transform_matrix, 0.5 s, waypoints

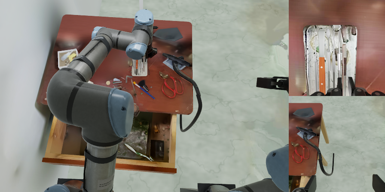R 368 -371 425, 49 0 -87, -1 -100 -1, 88. L 680 30 26, 0 0 -100, 3 -100 0, 14. Camera 74 8 1012, 37 1 -93, 3 -100 0
right matrix: 0.872 -0.008 0.490 0.368 -0.011 -1.000 0.003 -0.371 0.490 -0.008 -0.872 0.425; gripper: 0.088
left matrix: 1.000 0.027 -0.005 0.680 0.027 -1.000 0.002 0.030 -0.005 -0.002 -1.000 0.026; gripper: 0.014

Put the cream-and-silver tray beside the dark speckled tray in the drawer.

left matrix: 1.000 0.012 -0.011 0.655 0.015 -0.952 0.305 -0.003 -0.006 -0.305 -0.952 0.060; gripper: 0.013
